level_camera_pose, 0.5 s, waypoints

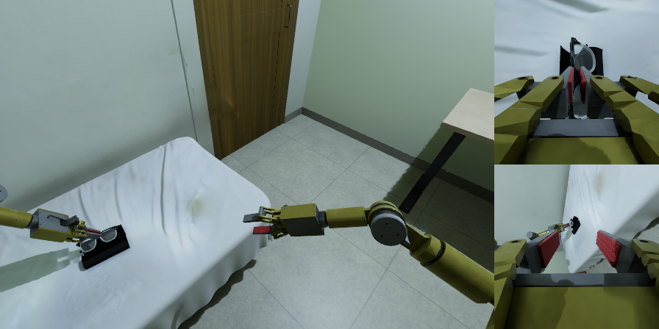R 14 610 389, -88 43 20, 43 90 -4, 56. L -576 801 469, 44 85 29, 56 0 -83, 8. Base. Camera 888, 0 68 73, 100 0 0
R503652347412543520543590496056 L356700367544585529556500417008 B500500500

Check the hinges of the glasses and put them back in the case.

R503652347412543520543590496059 L356705367544585529556500417000
